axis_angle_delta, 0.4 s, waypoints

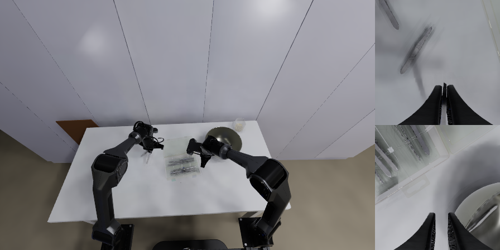R 347 -108 113, 31 -1 -95, 89 -35 30, 12. L 405 199 77, 3 8 -100, -23 -97 -9, 4. Camera -85 -7 913, 62 -1 -78, -4 -100 -1

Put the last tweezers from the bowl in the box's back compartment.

right position: 3.5 -4.6 1.8; rotation: 0.23 0.12 -0.96 20.0; gripper: 1.1
left position: -1.7 -3.4 1.2; rotation: -0.25 -0.06 0.97 29.6; gripper: 0.0
